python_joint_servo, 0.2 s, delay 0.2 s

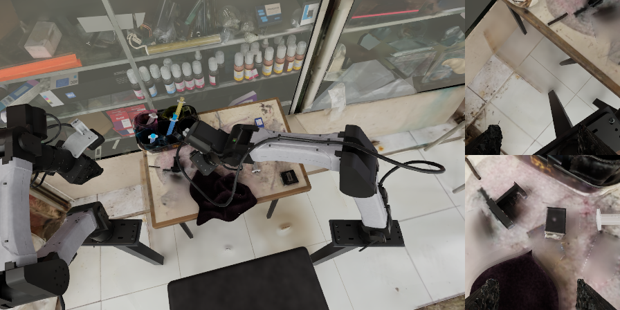R joints 72 122 103 -40 12 21, 199 99 118, 36 42 -83, 74 -67 -2, 52. L joints 14 46 60 -89 17 47, 130 383 197, 31 -22 -93, -59 -81 0, 52. Camera -182 1 837, 48 1 -88, 0 -100 -1
right.servo_j([1.258, 2.123, 1.798, -0.690, 0.213, 0.362])
right.gripper.move(0.052)
left.servo_j([0.241, 0.807, 1.049, -1.546, 0.296, 0.823])
left.gripper.move(0.052)

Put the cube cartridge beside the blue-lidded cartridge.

right.servo_j([1.286, 2.248, 1.930, -0.685, 0.263, 0.394])
